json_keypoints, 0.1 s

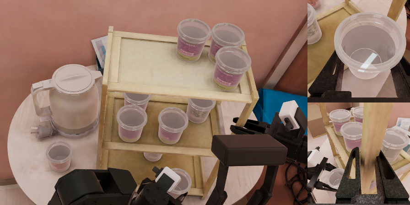R 215 -117 325, 58 80 -13, 81 -59 1, 21. L 189 -11 108, 63 -67 -38, -73 -68 -1, 57. Camera -250 218 954, 64 -19 -75, -14 -98 13
{"right": {"points": [144.6, -212.7, 340.7, 198.2, -104.5, 324.8, 231.4, -128.7, 325.1]}, "left": {"points": [113.4, 70.3, 154.1, 161.0, -36.9, 108.0, 217.4, 15.6, 108.4]}}

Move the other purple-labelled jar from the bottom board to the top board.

{"right": {"points": [144.6, -212.7, 340.7, 201.9, -107.2, 324.8, 227.9, -126.2, 325.1]}, "left": {"points": [104.8, 87.6, 184.1, 145.4, -21.7, 140.2, 198.9, 18.7, 140.2]}}
